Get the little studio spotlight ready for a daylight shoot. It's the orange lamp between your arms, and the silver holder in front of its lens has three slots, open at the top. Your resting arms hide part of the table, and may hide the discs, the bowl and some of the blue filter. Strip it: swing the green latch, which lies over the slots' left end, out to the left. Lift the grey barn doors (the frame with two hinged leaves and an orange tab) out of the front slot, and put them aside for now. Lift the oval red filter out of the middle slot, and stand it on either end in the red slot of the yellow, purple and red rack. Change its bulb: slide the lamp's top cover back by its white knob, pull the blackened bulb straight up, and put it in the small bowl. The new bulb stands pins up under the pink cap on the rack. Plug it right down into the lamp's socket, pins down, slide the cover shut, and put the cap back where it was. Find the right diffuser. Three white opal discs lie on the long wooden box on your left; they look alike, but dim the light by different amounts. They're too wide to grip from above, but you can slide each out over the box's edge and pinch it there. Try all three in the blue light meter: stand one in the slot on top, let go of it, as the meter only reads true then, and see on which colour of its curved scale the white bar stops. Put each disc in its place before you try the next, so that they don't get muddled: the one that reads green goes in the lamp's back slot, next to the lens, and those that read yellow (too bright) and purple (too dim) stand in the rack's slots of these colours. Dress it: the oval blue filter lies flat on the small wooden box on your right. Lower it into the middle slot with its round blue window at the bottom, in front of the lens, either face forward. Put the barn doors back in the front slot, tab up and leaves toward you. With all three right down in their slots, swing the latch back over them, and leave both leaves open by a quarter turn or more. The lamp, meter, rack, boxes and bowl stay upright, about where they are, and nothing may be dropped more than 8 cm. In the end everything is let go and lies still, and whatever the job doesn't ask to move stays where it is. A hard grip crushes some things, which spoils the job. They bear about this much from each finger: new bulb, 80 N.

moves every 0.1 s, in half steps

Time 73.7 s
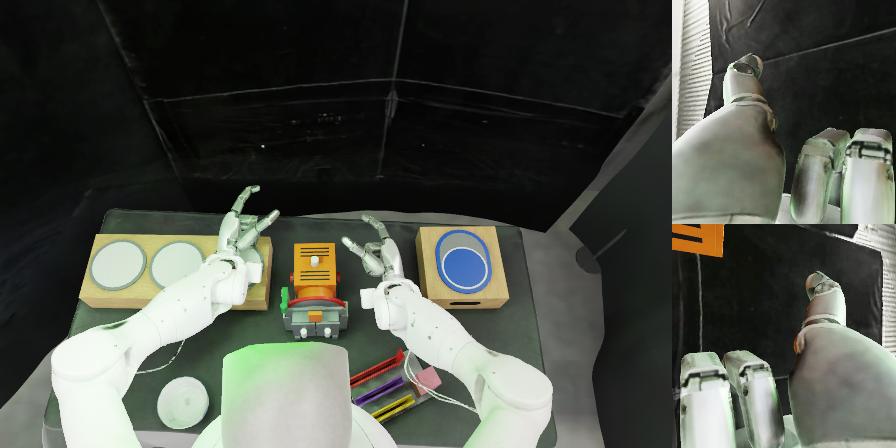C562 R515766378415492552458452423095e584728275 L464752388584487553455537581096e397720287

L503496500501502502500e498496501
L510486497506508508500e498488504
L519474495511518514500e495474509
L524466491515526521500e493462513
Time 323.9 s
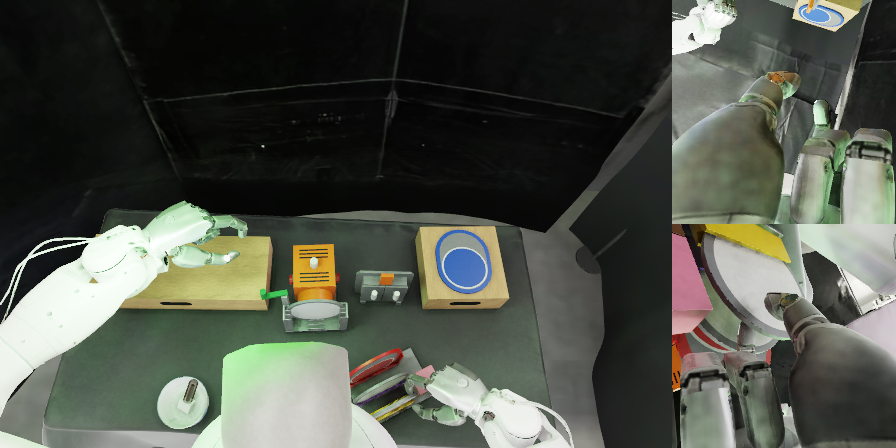C562 R548777285446584498531517406026e606704202 L455712345572569506530461587026e369681259

R518478506500500500510
R516480507
R512488506
R504496502
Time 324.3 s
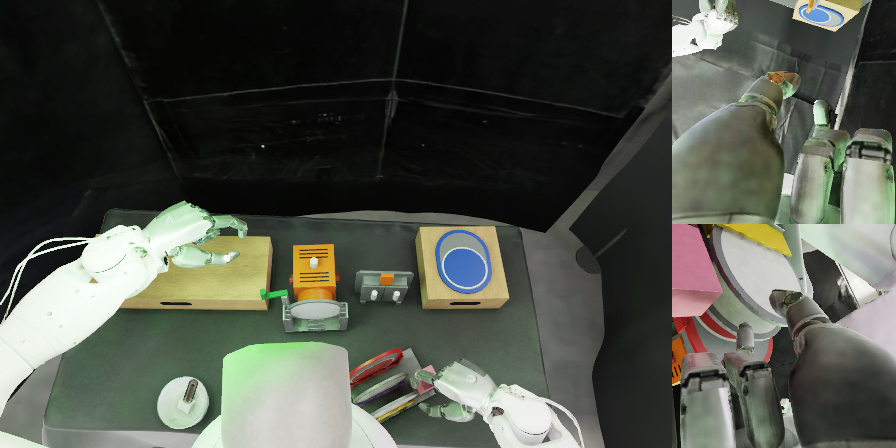C562 R551774286446584498531517406031e605705200 L455712345572569506530461587026e369681259

hold
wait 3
R501498502e500502500
R505500509498504501500e500506500
R507500518500508503500e500510503
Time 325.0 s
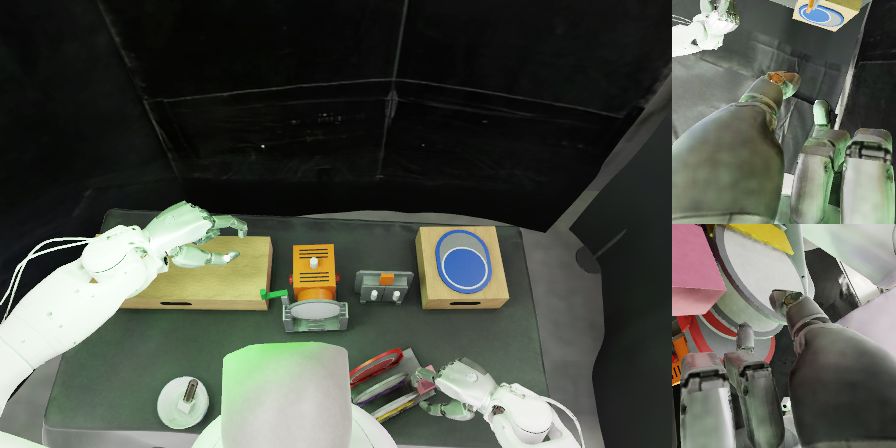C562 R551773287446584498530517406031e605705200 L455712345572569506530461587026e369681259

R510500525500512503500e498516504
R512500534499514506500e498522504
R516498541499516508500e498526507
R518498550499518508500e498530510
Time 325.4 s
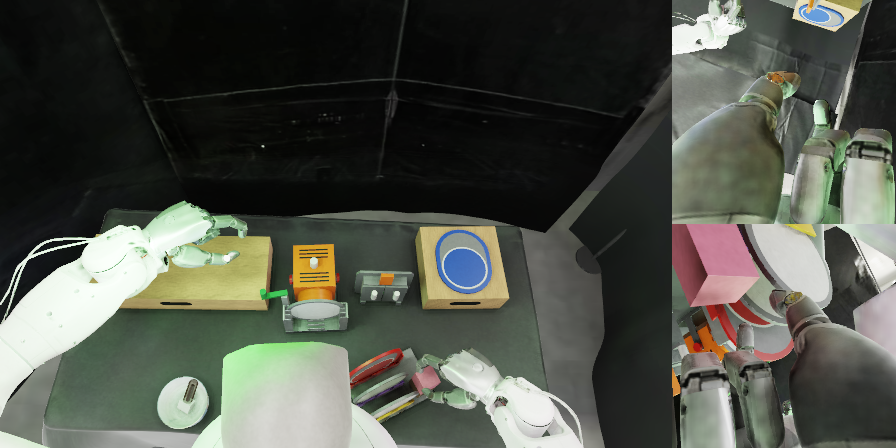C562 R554773293442582503519517403031e605709201 L455712345572569506530461587026e369681259

R519498555499520508500e497532513
R519496559498522510500e495534517
R520496563496524511500e495538519
R519494567497522513500e496540527
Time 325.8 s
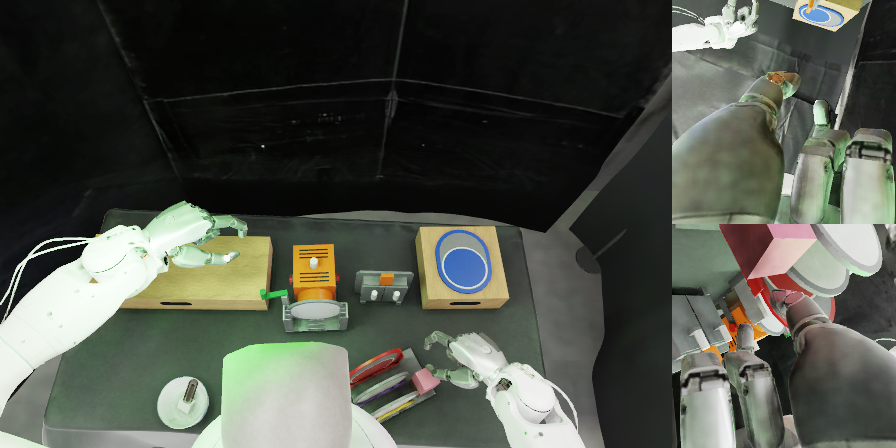C562 R558773307437577512499515401031e604718206 L455712345572569506530461587026e369681259

R517492571497522515500e495540532
R514490574494522515500e496538537
R512488575494520515500e496536542
R512484578494518515500e495534548
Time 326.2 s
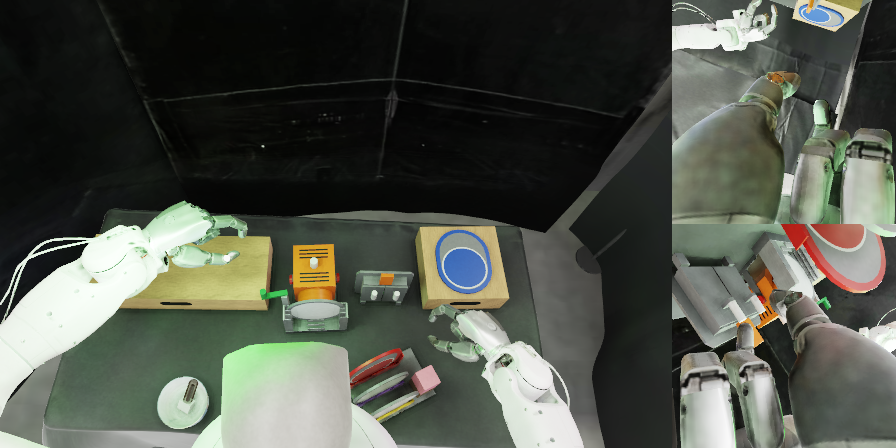C562 R561771323431570519482510402031e603726214 L455712345572569506530461587026e369681259

R507482579494516515500e494532553
R503478580494514515500e495528558
R500474580494512515500e495522561
R499470578493510513500e496514565
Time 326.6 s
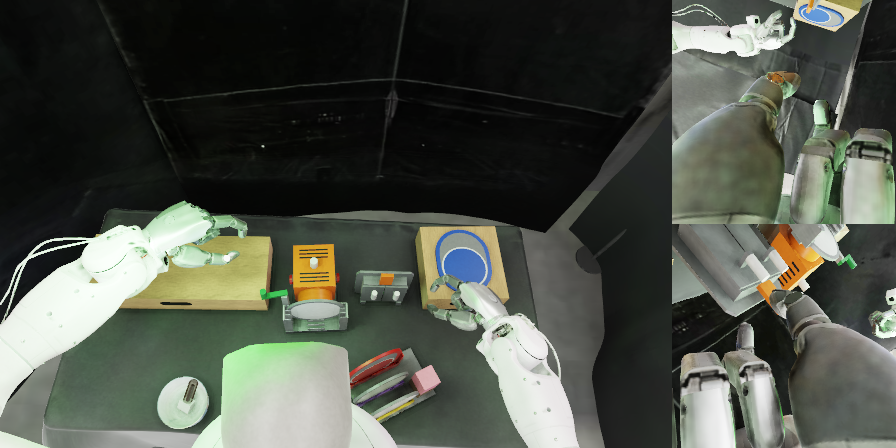C562 R562767339426563523472502404031e602731226 L455712345572569506530461587026e369681259

R498466577492508512500e496508565
R496462575492506512500e496504568
R495458573492506509500e496496565
R494454569492506506500e498490564
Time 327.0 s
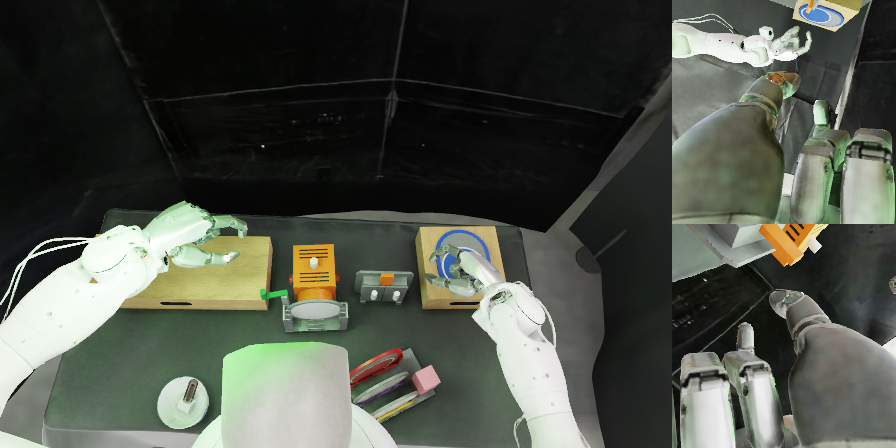C562 R561760355422559523467493406031e601731240 L455712345572569506530461587026e369681259

R495450563494504505500e496484562
R497448559494502505500e497480559
R499446555494502502500e496476555
R500446551496502501500e498474551
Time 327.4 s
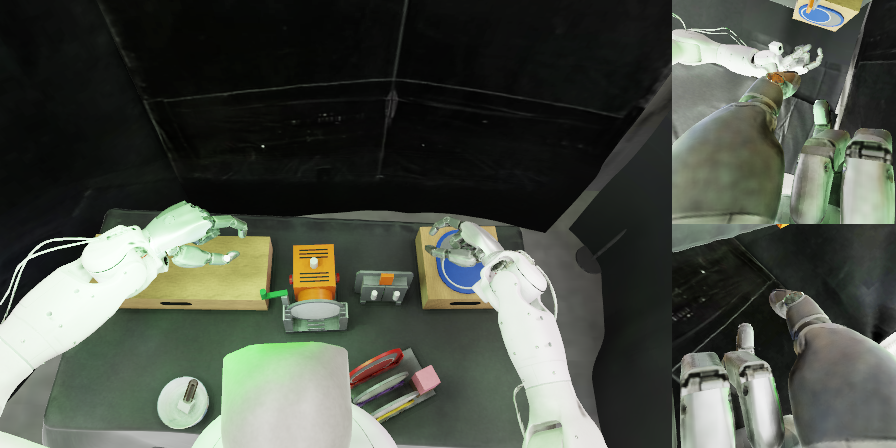C562 R560749367421558521465487407031e601726252 L455712345572569506530461587026e369681259

R503446544496502501500e498470545
R503446539494502499500e499470540
R505448535496502498500e498470535
R506454529497502500500e498472530
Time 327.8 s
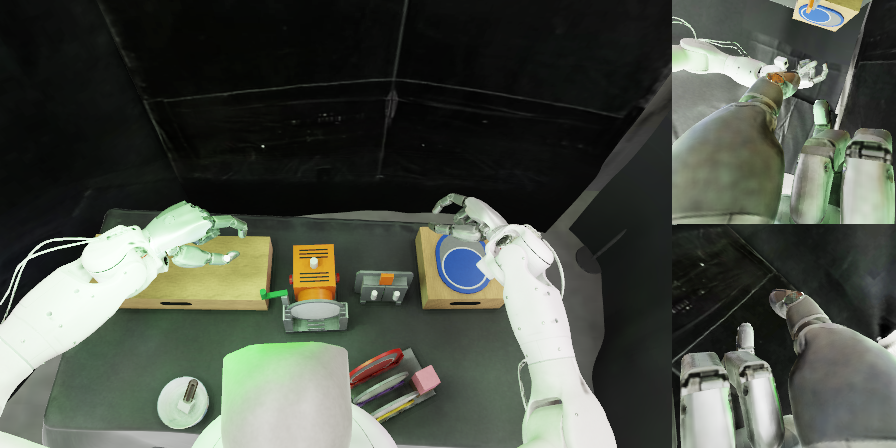C562 R561740374422558521464484408031e600721259 L455712345572569506530461587026e369681259

R506458523497502500500e499474524
R505464519497502497500e498478520
R504470515e499482514
R503478510e500486510
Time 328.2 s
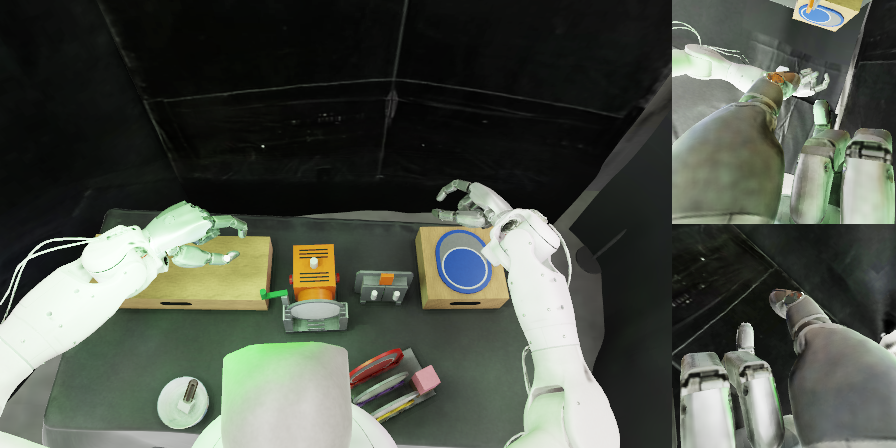C562 R562732378423560521462483409031e600716264 L455712345572569506530461587026e369681259

R502488506500502500500e499492506
R500496503e501498502
hold
hold
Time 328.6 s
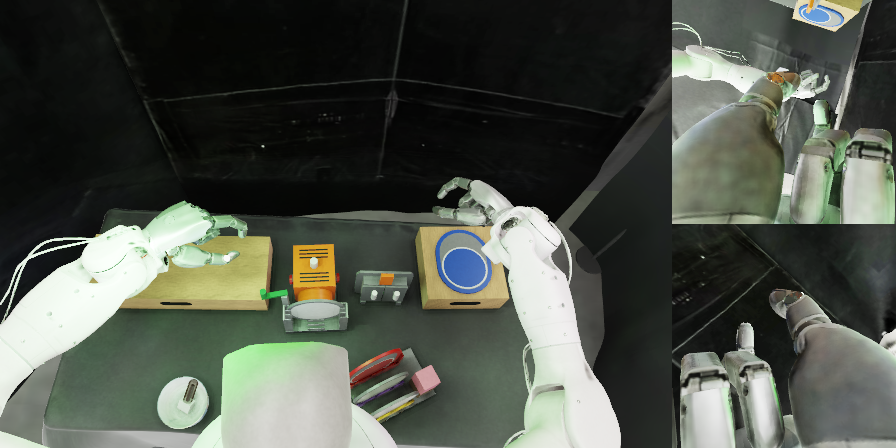C562 R562731379423560521462483409031e600715265 L455712345572569506530461587026e369681259

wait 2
R498504501497500500500e500500503
R493520503493500501500e496498508
R485542507490500500500e493498513
R483562511487502500500e488500520
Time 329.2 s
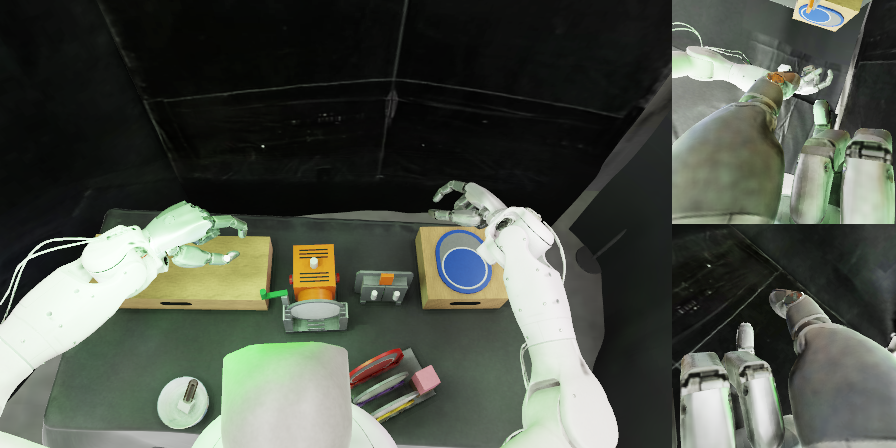C562 R561737380423561518461477411031e598715267 L455712345572569506530461587026e369681259

R480578514482502500500e485498525
R480590514479504496500e480494532
R484594513479504494500e478492533
R493598511480506491500e477490535
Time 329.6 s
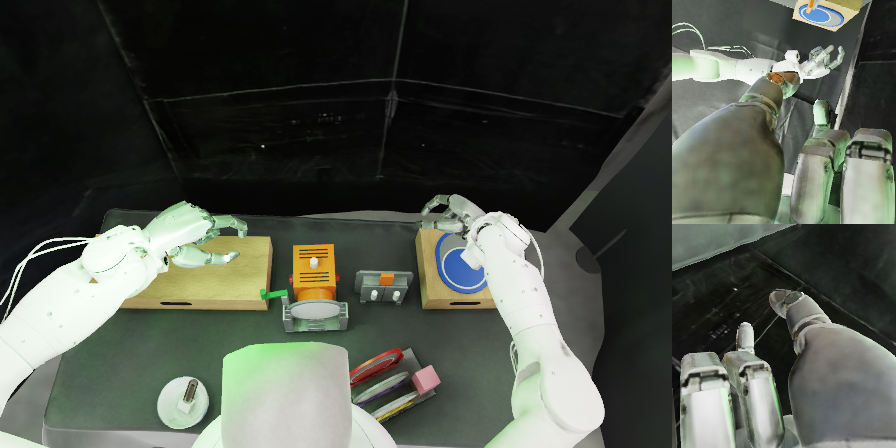C562 R558757383425566511457465417031e594714273 L455712345572569506530461587026e369681259

R505594509481508487500e475488536
R519588508482508481500e474484534
R532576510484510477500e472482535
R544560513490512475500e472480533
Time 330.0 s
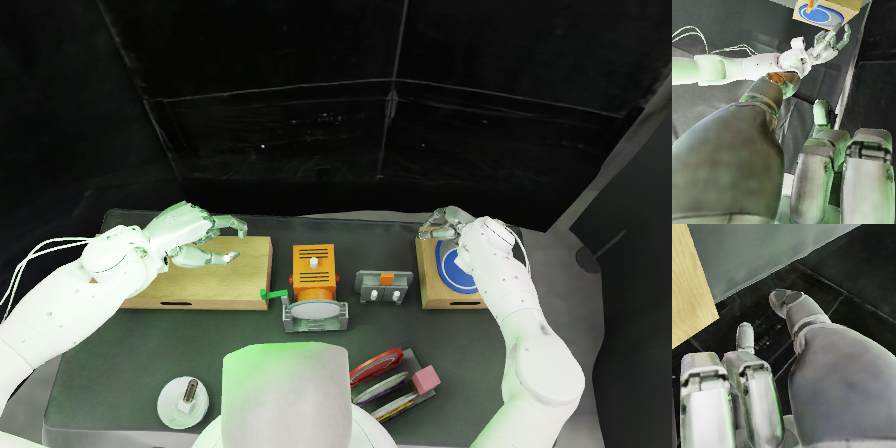C562 R563775384436577507446462425031e589710280 L455712345572569506530461587026e369681259

R557542516494510474500e474478529
R564524518496510473500e476478527
R563508521499510473500e478478523
R560498520501508476500e480480519
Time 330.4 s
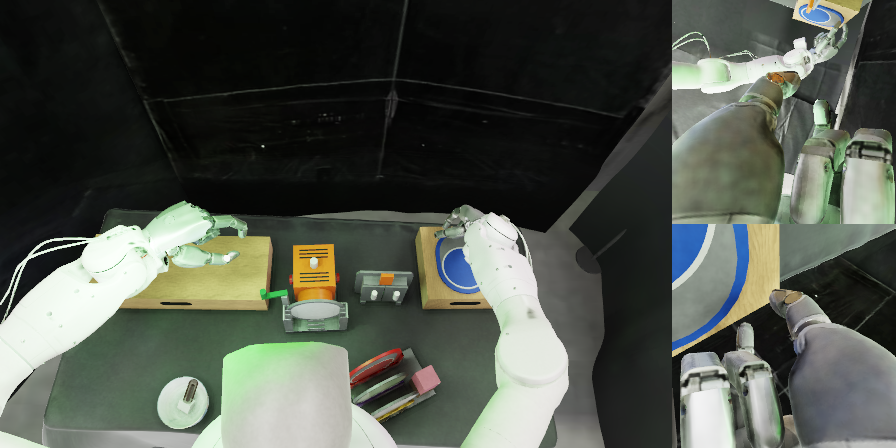C562 R577780388454588509433472431031e584706286 L455712345572569506530461587026e369681259

R551490518502508480500e484484515
R538488515503506485500e489488512
R523492510501502492500e492492506
R505496503e497498503
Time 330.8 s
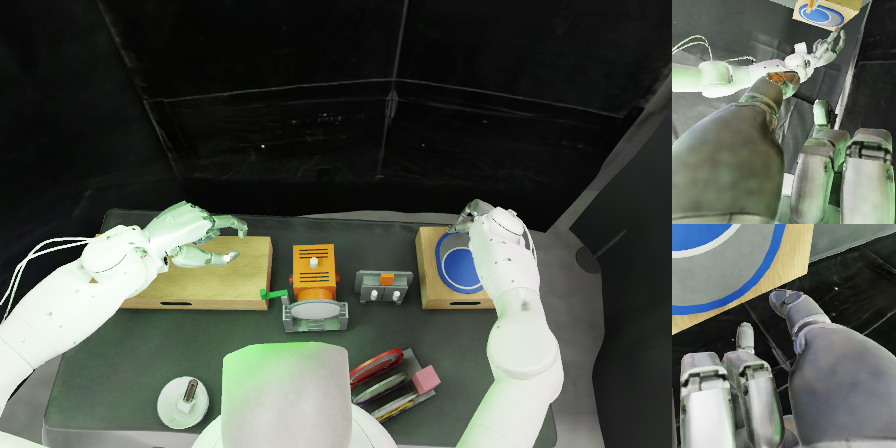C562 R584778391462592512429479433031e581704288 L455712345572569506530461587026e369681259

hold
hold
hold
hold
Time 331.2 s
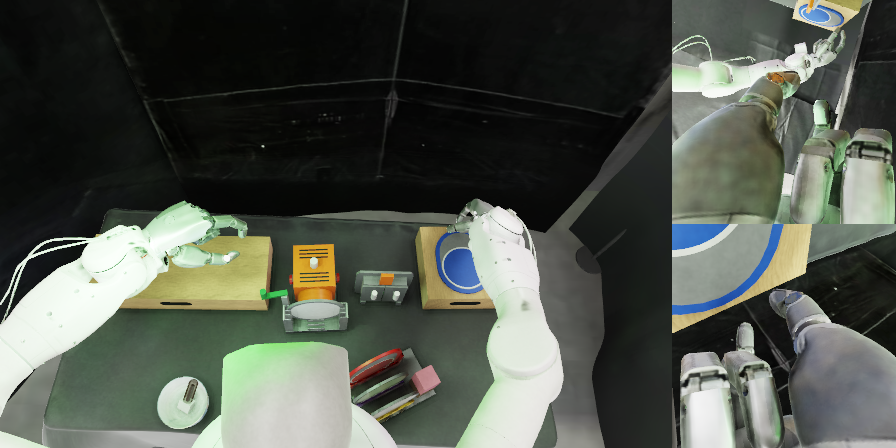C562 R584778391462592512429479433031e581704288 L455712345572569506530461587026e369681259

R500512500500500500515
R500524500500500500515
R496528501500500500509
R496516501
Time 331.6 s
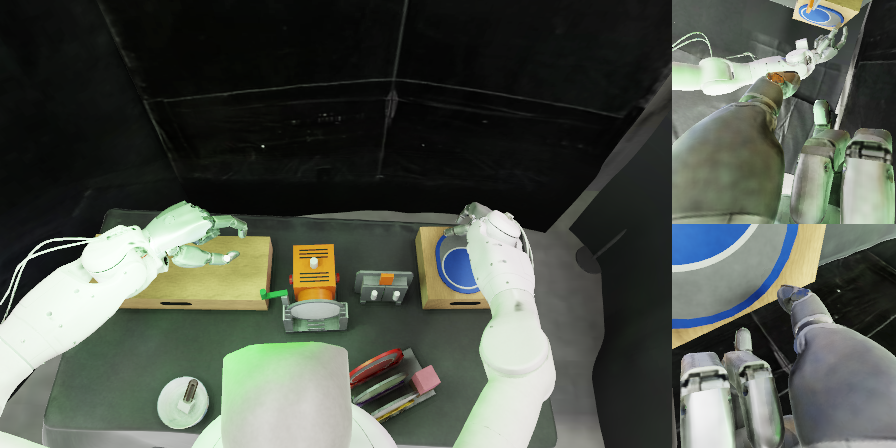C562 R584782390463592512429479433045e579707289 L455712345572569506530461587026e369681259

R496512501
R498512501
R498508494
R498502488
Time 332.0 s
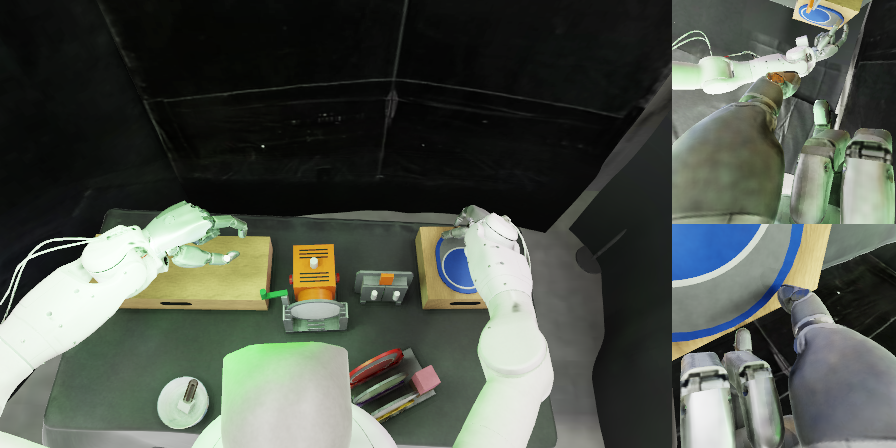C562 R583784390462592512429479433045e580707288 L455712345572569506530461587026e369681259

R502500480
R503500475
R505498481
R504498479
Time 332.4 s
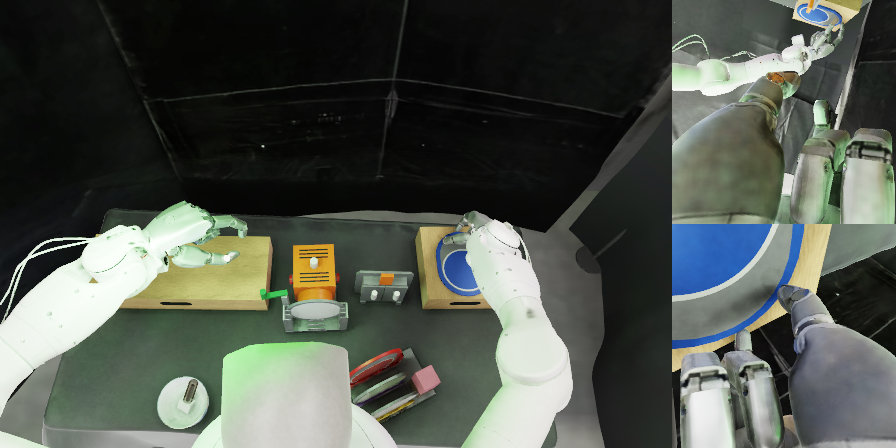C562 R583784385462592512429479433045e586704284 L455712345572569506530461587026e369681259

R503500475
R505500481
R502500480
R500500474
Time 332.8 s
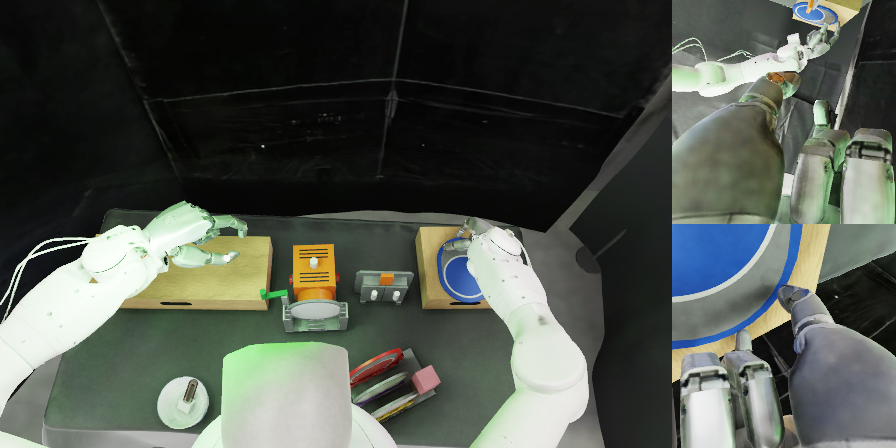C562 R583784381462592512429479433046e590702281 L455712345572569506530461587026e369681259

R502500480
R503500482
R503500475
R504500479
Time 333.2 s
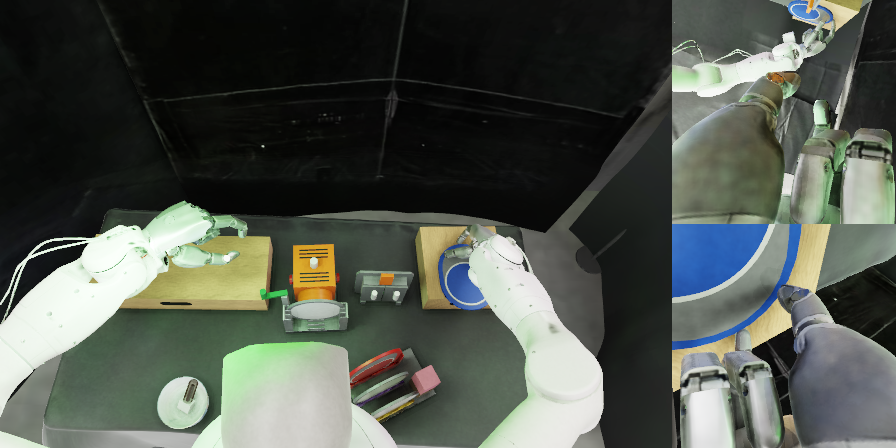C562 R583784376462592512429479433046e594701277 L455712345572569506530461587026e369681259

R502500480
R500500477
R504500479
R503500482
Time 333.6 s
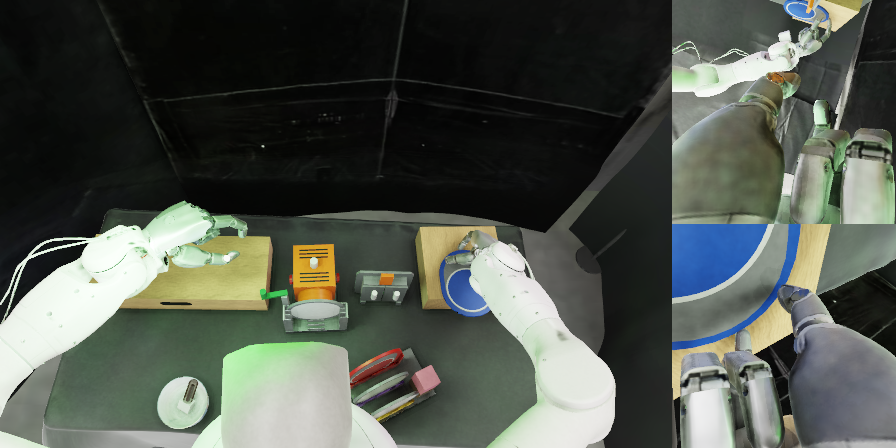C562 R584784372462592512429479433046e597699274 L455712345572569506530461587026e369681259

R500500482
R500502482
R501502486
R502488493500500500487
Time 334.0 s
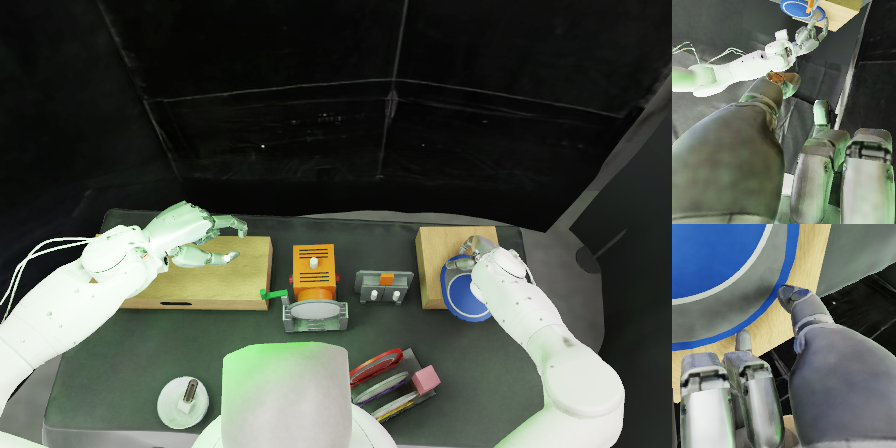C562 R583784369462592512429479433046e599699271 L455712345572569506530461587026e369681259

R502476499500500500487
R500470500502500499495
R500470500
R501474502e502478499
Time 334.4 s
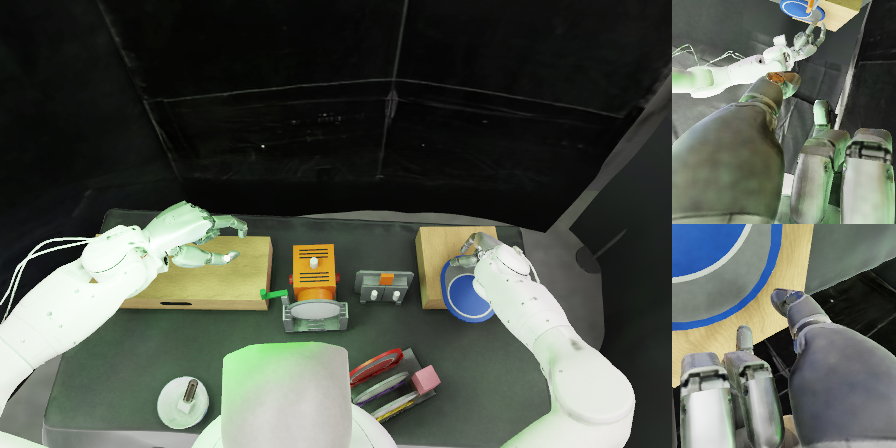C562 R584778368463592512429480433034e600696269 L455712345572569506530461587026e369681259

R501488502e500484503
R498496501
hold
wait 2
R524498488497504500500e507496489
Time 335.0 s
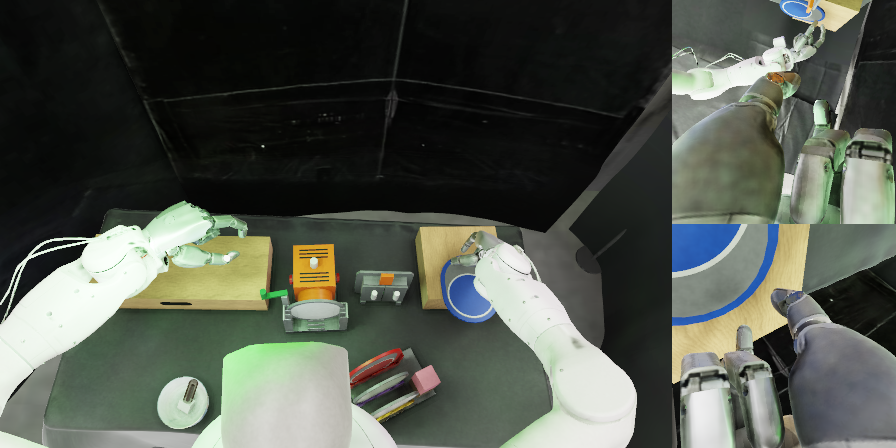C562 R585777368463592512429480433034e601694268 L455712345572569506530461587026e369681259

R586502453494512499500e524488460
R646510407488522502500e542482425
R663522368485530507500e546486401
R638534352484532513500e539498396
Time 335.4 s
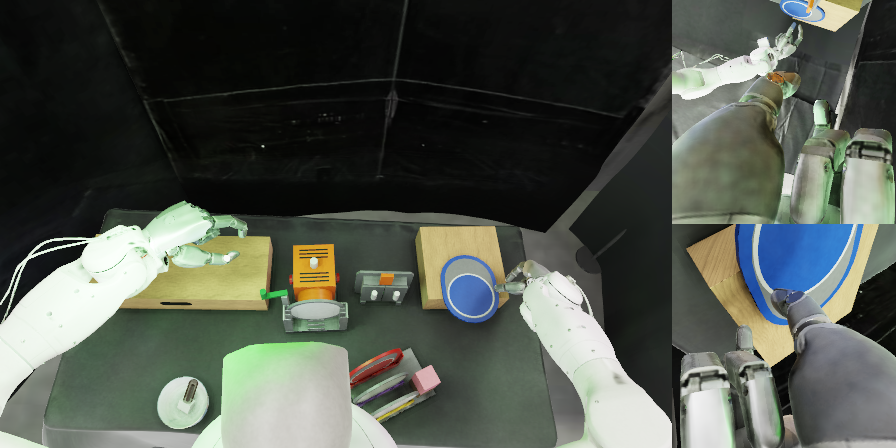C562 R613781346462592510419472448034e608692254 L455712345572569506530461587026e369681259

R593540368487526519500e527510409
R547530415493516513500e515512442
R516512466498508507500e504504476
R502500496
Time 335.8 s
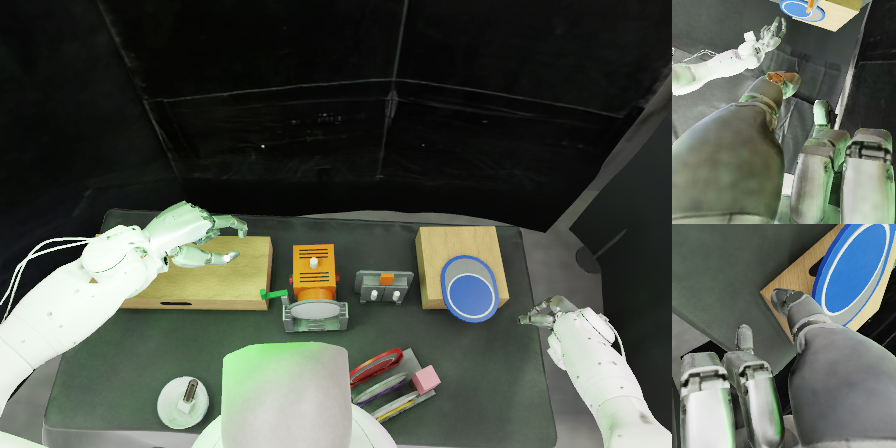C562 R622786331456589510417463458034e611693243 L455712345572569506530461587026e369681259

hold
hold
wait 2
R496502498e500500500
R488506494497500505500e500500503
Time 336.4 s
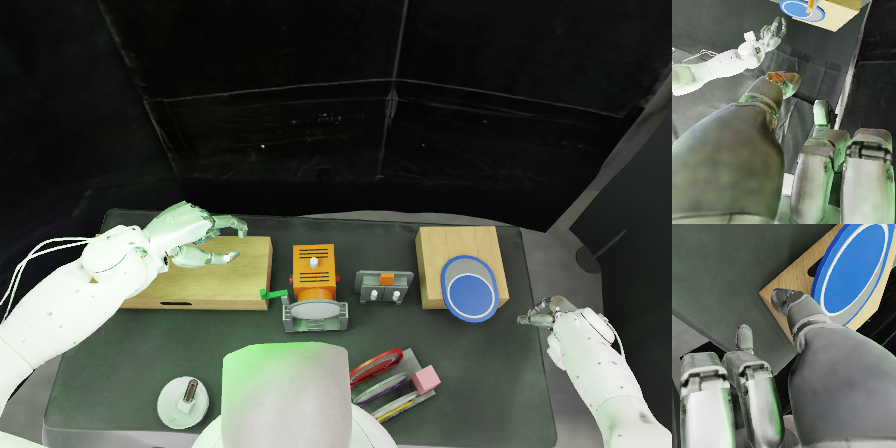C562 R621786331455589509417462459034e611693243 L455712345572569506530461587026e369681259

R477510493494502512500e499500506
R466514489494504518500e499498508
R456516484493506523500e498498510
R448518483491506530500e497498513
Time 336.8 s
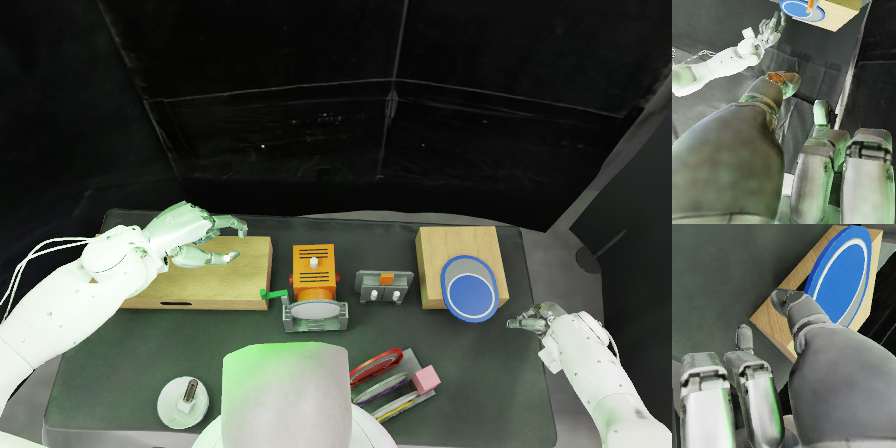C562 R613789328442581507423448464034e611693245 L455712345572569506530461587026e369681259

R442518483491508533500e497500515
R438516481489510534500e497498515
R434512482487512539500e495498517
R433508485489514540500e495498519
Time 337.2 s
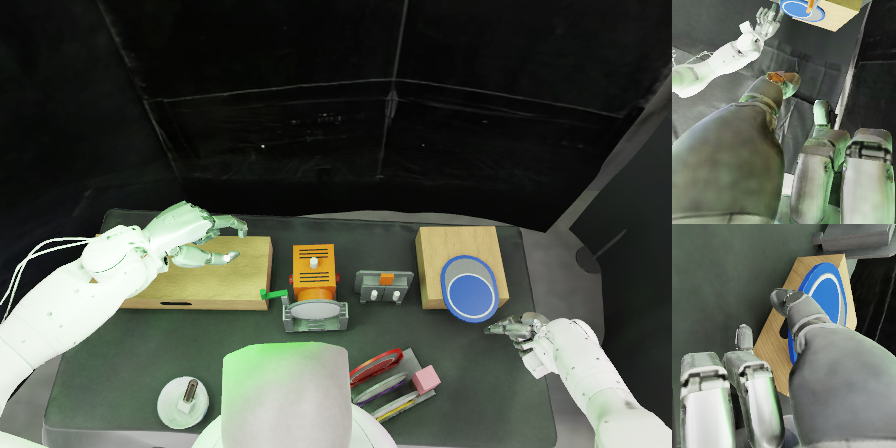C562 R599792325422562507438425475034e610692248 L455712345572569506530461587026e369681259

R437504486489516540500e494498518
R442498488489518540500e494498518
R447496492490520539500e494498518
R453494499492522538500e494500518
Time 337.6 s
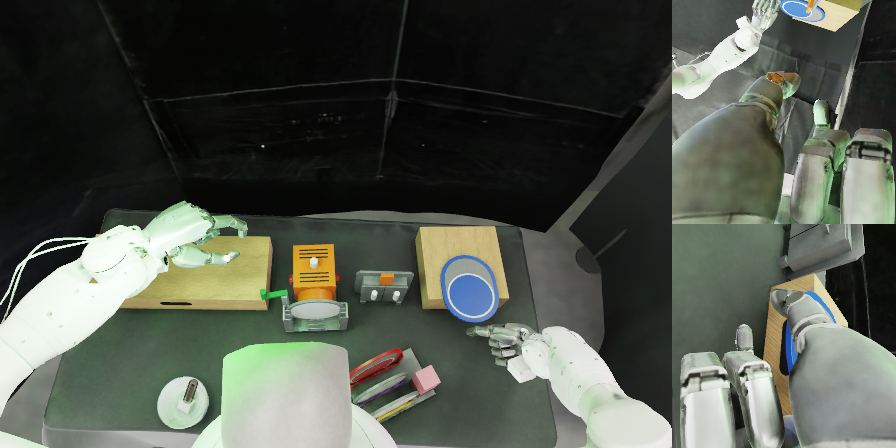C562 R588791323410540515458410487034e609692252 L455712345572569506530461587026e369681259

R461492503493524536500e494502518
R470492504494524533500e494500518
R477492506494524531500e494502518
R484492508497524528500e493502516
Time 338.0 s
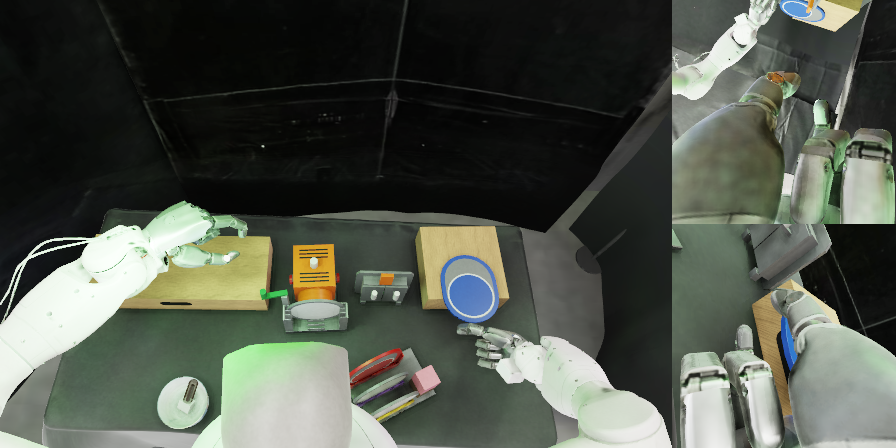C562 R581789324407515533484401498034e608692256 L455712345572569506530461587026e369681259

R490492510497522525500e494502515
R496494511496520521500e494502512
R500496510497518515500e496502511
R501496507499514511500e496500508
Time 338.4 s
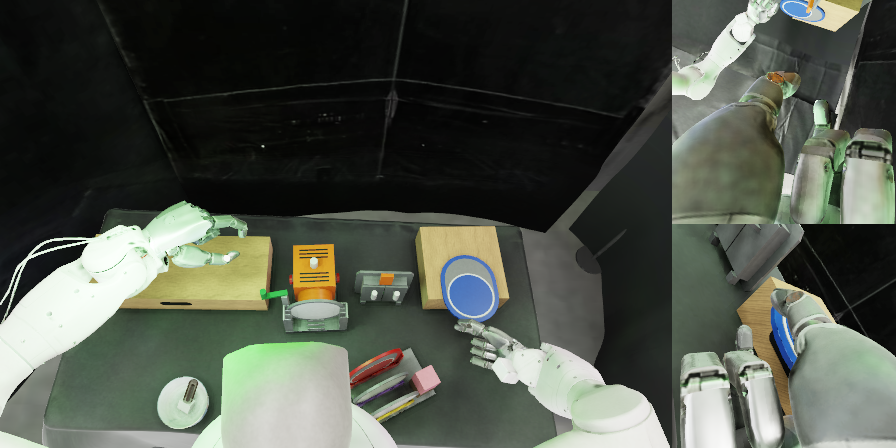C562 R580787327411502546498400501034e607693258 L455712345572569506530461587026e369681259

R499498506500510510500e498500507
R500500503499506506500e498502504
Re498500501
hold
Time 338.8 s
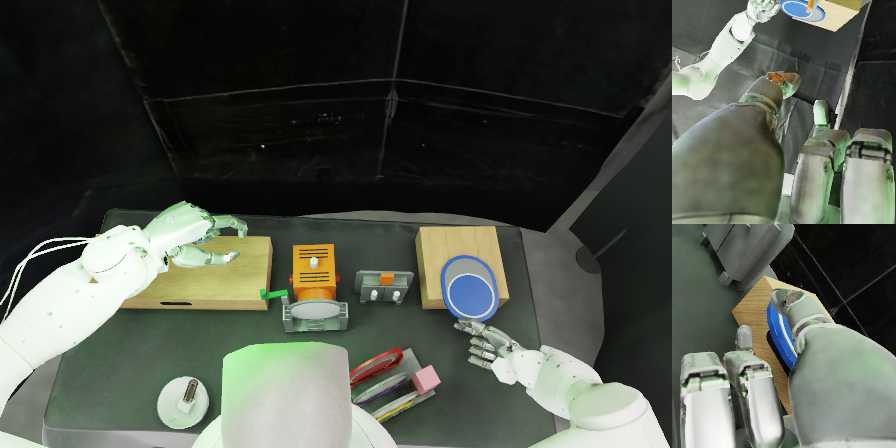C562 R580787327413499550501400501034e606693259 L455712345572569506530461587026e369681259

hold
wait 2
R503500510
R508500519
R508500522
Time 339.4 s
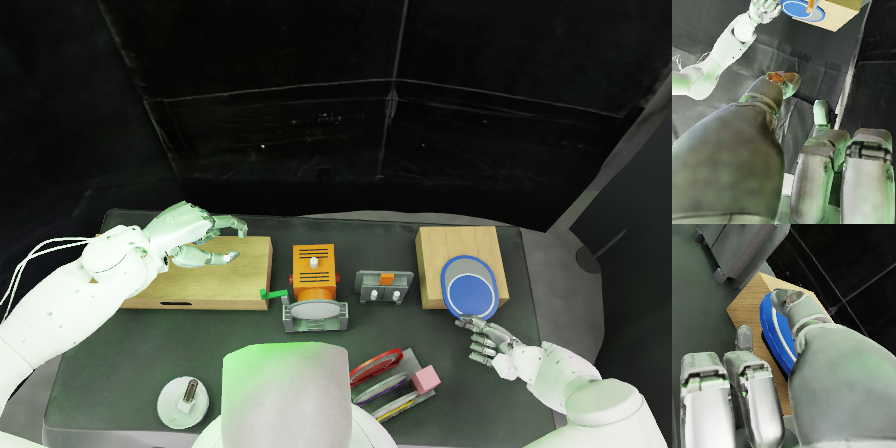C562 R581787330413499550501400501034e605694261 L455712345572569506530461587026e369681259

R503500513
R502500512
R504500515
R505500516
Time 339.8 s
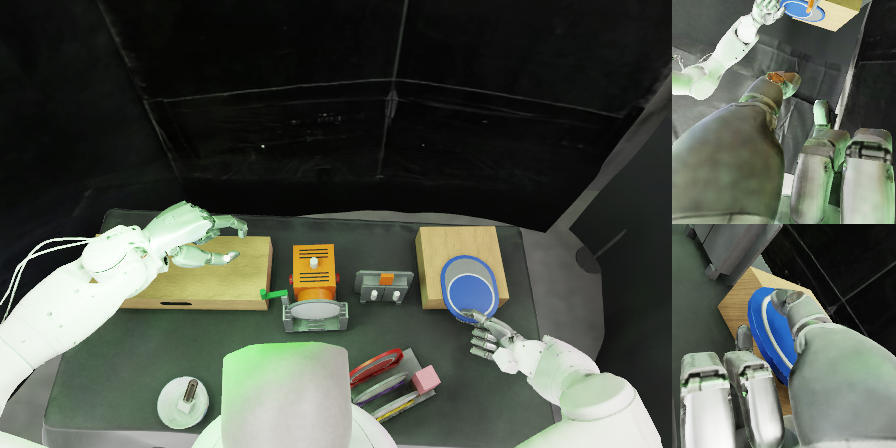C562 R582787333413499550501400501034e604694263 L455712345572569506530461587026e369681259

R506500513
R503500510
R501500504500500500466
R498500501500500500466
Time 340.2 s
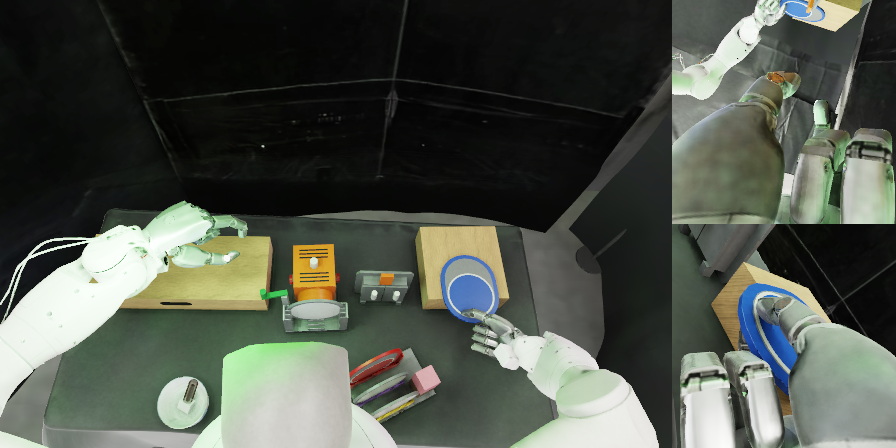C562 R583787335413500550501400501005e604695264 L455712345572569506530461587026e369681259

R500500500500500500493
hold
hold
hold
R500488500
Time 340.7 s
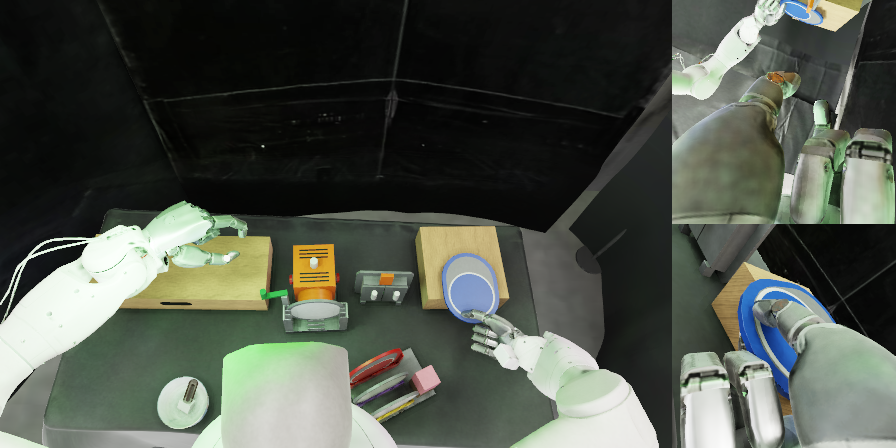C562 R583787335413499550501400501003e604695264 L455712345572569506530461587026e369681259

R500476500
R500470500
R500470500
R501482502
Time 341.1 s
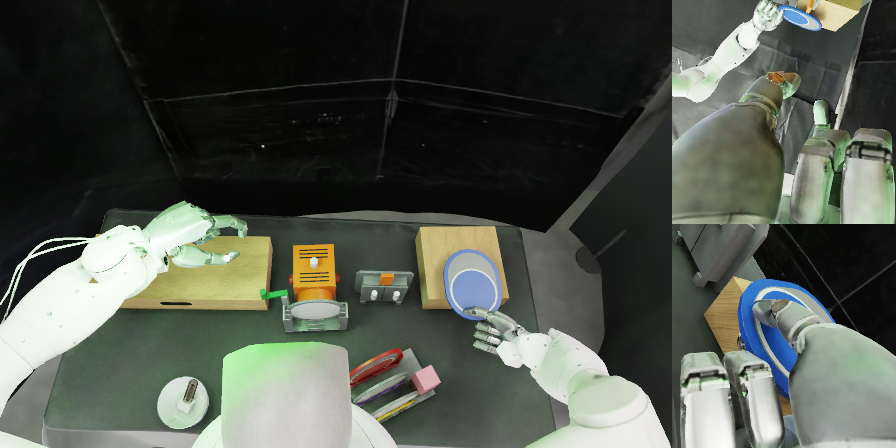C562 R583781335413499550501400501003e606691261 L455712345572569506530461587026e369681259

R501494502
hold
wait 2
L474478534501488492500e501496502
L423434596504466476500e501490502
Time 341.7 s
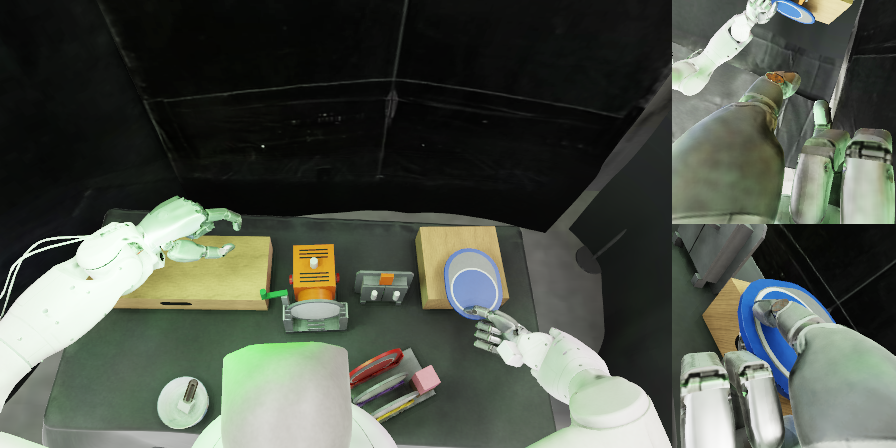C562 R583781335413499550501400501003e606691260 L450708352575565512521459589026e369680259

L410422602505462475500e503488500
L454460548504482489500e501494502
L492492509
hold
